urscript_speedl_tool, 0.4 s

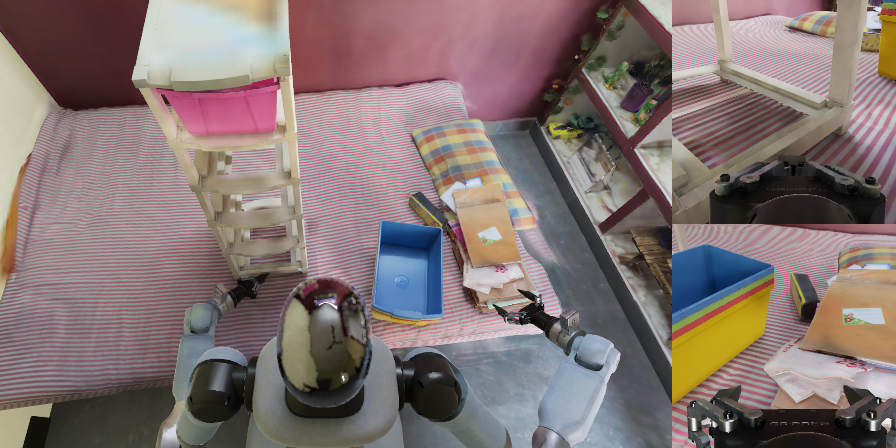R 577 1138 420, -38 57 73, 88 -2 48, 103. L -221 1273 548, 59 42 69, 76 -1 -65, 0. Camera 1313, 2 86 52, 100 -2 0

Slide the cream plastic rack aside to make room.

speedl(in_tool([0.000, 0.000, 0.000, 0.00, 0.00, 0.00]), a=5) # right
rq_move(0) # right
speedl(in_tool([0.036, -0.092, 0.076, 0.00, 0.00, 0.00]), a=5) # left
rq_move(255) # left
